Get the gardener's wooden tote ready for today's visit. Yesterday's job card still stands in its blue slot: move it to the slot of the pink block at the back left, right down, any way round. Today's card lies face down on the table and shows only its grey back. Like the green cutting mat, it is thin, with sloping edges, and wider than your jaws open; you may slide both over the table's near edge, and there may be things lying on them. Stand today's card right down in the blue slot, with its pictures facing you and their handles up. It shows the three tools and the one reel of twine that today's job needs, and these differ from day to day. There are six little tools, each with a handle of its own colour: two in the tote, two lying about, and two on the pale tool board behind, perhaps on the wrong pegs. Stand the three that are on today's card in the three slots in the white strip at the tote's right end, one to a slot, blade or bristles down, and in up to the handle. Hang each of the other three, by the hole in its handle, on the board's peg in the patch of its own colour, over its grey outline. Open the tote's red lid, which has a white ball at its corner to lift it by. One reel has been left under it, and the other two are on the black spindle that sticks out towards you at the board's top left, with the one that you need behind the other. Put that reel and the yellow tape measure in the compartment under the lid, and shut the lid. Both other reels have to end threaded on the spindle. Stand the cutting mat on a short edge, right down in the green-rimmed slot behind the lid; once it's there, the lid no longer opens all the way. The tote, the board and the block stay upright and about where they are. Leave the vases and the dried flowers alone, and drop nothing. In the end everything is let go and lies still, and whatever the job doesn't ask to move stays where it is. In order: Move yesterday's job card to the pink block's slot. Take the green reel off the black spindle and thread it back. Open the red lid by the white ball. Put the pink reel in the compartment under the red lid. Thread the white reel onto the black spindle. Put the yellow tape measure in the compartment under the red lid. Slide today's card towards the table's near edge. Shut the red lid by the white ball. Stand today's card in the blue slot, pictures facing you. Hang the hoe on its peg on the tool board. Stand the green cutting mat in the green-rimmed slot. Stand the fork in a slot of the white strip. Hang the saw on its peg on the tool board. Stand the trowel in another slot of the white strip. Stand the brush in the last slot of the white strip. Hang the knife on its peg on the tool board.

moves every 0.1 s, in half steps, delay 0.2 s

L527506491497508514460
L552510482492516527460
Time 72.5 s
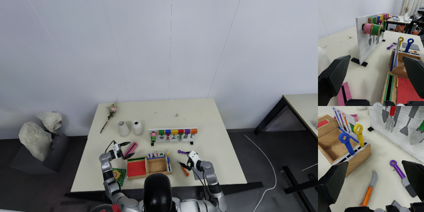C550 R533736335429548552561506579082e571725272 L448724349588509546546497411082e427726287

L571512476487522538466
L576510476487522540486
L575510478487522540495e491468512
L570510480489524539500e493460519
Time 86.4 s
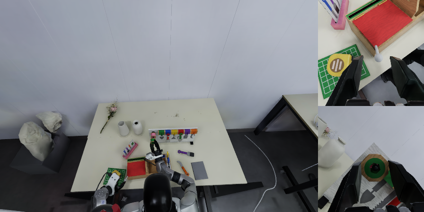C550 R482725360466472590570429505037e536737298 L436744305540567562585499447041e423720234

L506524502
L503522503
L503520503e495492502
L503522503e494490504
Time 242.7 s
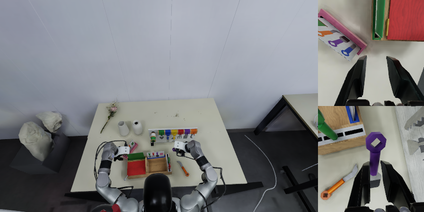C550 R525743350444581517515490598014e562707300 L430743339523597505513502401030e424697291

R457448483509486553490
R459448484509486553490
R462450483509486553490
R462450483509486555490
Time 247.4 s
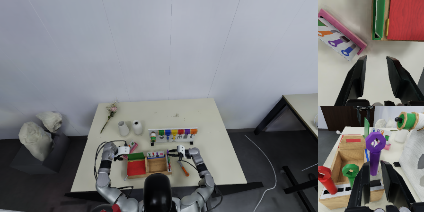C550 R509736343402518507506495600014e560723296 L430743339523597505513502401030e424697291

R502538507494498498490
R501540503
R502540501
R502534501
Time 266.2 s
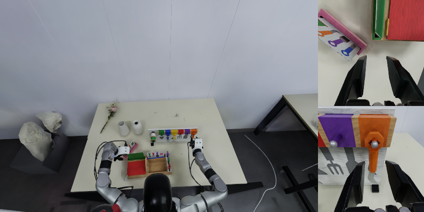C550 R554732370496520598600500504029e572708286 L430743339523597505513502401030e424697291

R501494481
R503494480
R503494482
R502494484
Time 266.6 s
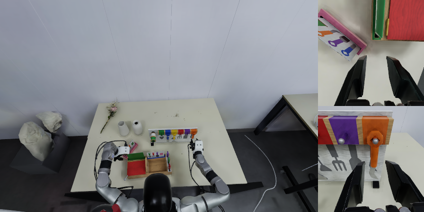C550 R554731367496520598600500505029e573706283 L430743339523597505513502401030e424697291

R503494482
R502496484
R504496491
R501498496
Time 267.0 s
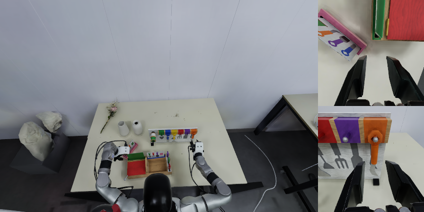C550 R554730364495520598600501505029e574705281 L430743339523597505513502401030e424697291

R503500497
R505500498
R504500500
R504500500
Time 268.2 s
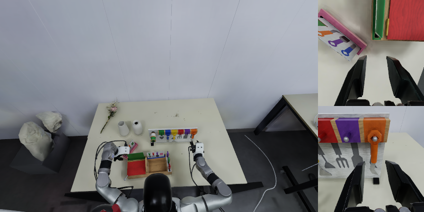C550 R554730363496520598600501504029e574704280 L430743339523597505513502401030e424697291

hold
hold
hold
hold
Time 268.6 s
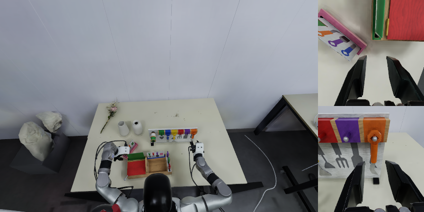C550 R554730363496520598600501504029e574704280 L430743339523597505513502401030e424697291

hold
hold
hold
hold
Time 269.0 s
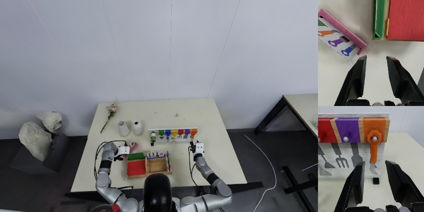C550 R554730363496520598600501504029e574704280 L430743339523597505513502401030e424697291

done
